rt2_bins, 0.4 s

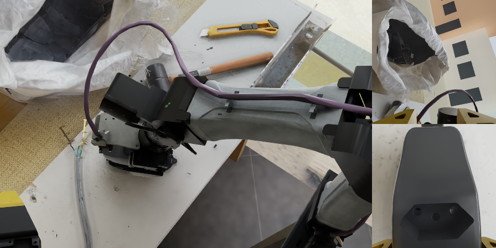R 344 -140 54, 30 13 -94, 53 -85 5, 52. L 369 55 271, 74 -66 -11, -14 -31 94, 27. Camera 144 0 751, 22 -30 -93, -81 -59 0

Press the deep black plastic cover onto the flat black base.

0 128 128 128 128 128 128 224 128 128 128 128 128 128 179
